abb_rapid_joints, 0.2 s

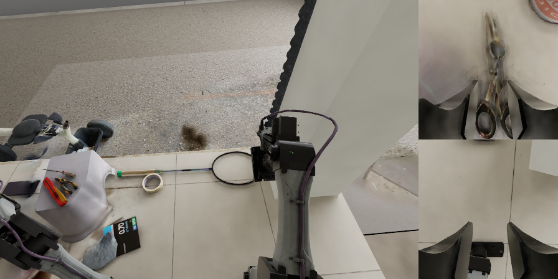R joints -11 86 111 -88 -6 -10, 276 -252 301, 47 1 -88, 0 -100 -1, 42. L joints 57 141 120 -58 -38 -69, 214 676 19, -43 46 -78, 76 65 -4, 34. Camera -42 -57 886, 64 -4 -77, -7 -100 0
T_ROB_R: MoveAbsJ [-11.0,85.8,110.7,-87.7,-6.1,-9.7], vmax, fine, tool0;
T_ROB_R: g_MoveTo 41.9;
T_ROB_L: MoveAbsJ [56.9,141.2,120.2,-58.3,-37.9,-69.3], vmax, fine, tool0;
T_ROB_L: g_MoveTo 34.1;

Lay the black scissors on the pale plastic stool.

T_ROB_R: g_MoveTo 42.2;
T_ROB_L: MoveAbsJ [56.2,143.4,119.1,-57.4,-37.7,-70.3], vmax, fine, tool0;
T_ROB_L: g_MoveTo 34.4;
